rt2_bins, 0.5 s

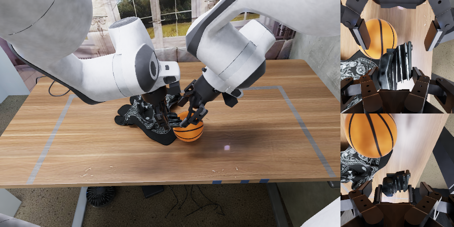R 408 -36 186, 0 58 -82, -100 1 0, 85. L 410 15 168, 1 -25 -97, -100 -1 0, 60. Camera -65 15 678, 70 -2 -72, -6 -100 -3

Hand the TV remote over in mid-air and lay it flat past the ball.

0 128 133 122 128 128 128 0 128 128 128 128 128 128 196
